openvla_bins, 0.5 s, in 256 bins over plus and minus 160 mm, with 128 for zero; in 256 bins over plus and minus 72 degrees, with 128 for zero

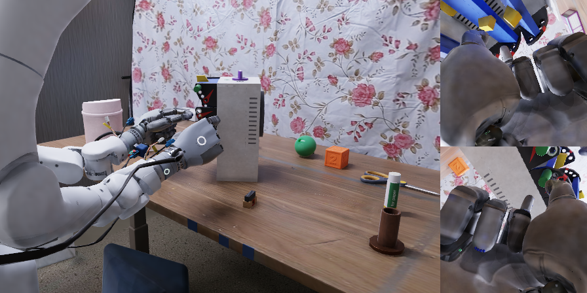R -42 -44 957, 9 -7 99, -97 22 10, 26, tips -57 -150 229, -54 -183 228, -25 -142 131, -7 -151 124, 12 -154 121. L -86 -87 1092, 100 -4 -1, 0 -20 98, 25, tips -53 148 226, -53 181 226, -20 145 129, -1 149 123, 18 154 119. Camera 394, 0 -96 -28

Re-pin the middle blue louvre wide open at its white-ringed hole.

131 121 159 128 128 128 77 128 128 128 128 128 128 128 128 128 128 128 128 128 128 128 160 126 121 128 128 128 71 128 128 128 128 128 128 128 128 128 128 128 128 128 128 128
